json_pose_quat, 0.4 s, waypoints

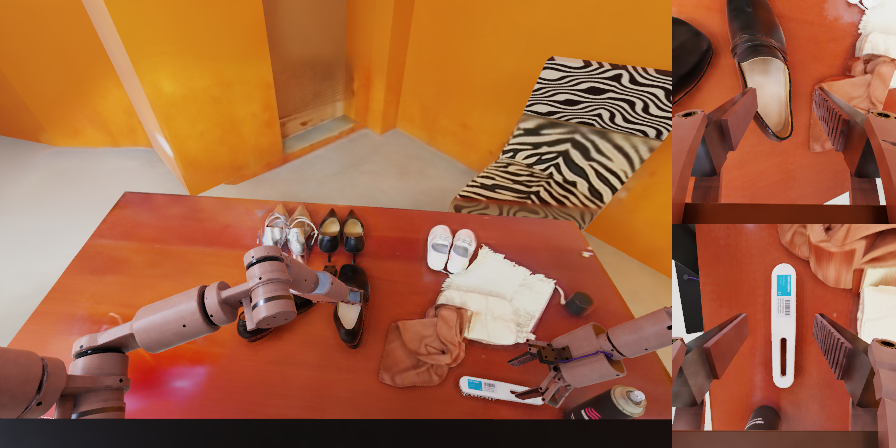R 278 -373 99, 2 42 -91, 98 -17 -6, 58. L 434 -20 141, 29 -39 -87, -25 -91 33, 51. Base. Camera 60 2 803, 68 0 -73, 0 -100 0
{"right": {"position": [0.278, -0.373, 0.099], "rotation": [0.159, -0.751, -0.625, -0.142], "gripper": 0.058}, "left": {"position": [0.434, -0.020, 0.141], "rotation": [0.186, 0.963, -0.095, 0.169], "gripper": 0.051}, "base": [0.000, 0.000, 0.000]}

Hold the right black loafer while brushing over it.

{"done": true}
